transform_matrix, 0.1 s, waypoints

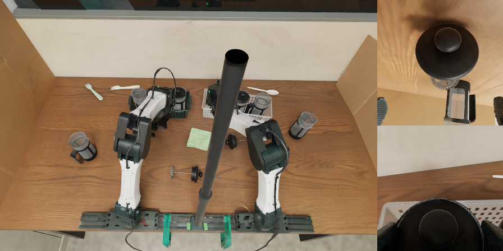R 546 -105 148, 88 -14 -46, -16 -99 1, 71. L 376 259 106, -2 62 -78, -97 -19 -13, 91. Camera -153 43 979, 53 0 -85, 2 -100 1
right matrix: 0.453 -0.159 0.877 0.546 -0.067 -0.987 -0.144 -0.105 0.889 0.006 -0.457 0.148; gripper: 0.071
left matrix: 0.227 -0.974 -0.018 0.376 -0.760 -0.189 0.621 0.259 -0.609 -0.127 -0.783 0.106; gripper: 0.091

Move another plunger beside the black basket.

right matrix: 0.459 -0.159 0.874 0.546 -0.064 -0.987 -0.146 -0.105 0.886 0.011 -0.463 0.148; gripper: 0.086
left matrix: 0.228 -0.973 -0.017 0.376 -0.763 -0.190 0.618 0.260 -0.605 -0.128 -0.786 0.094; gripper: 0.092
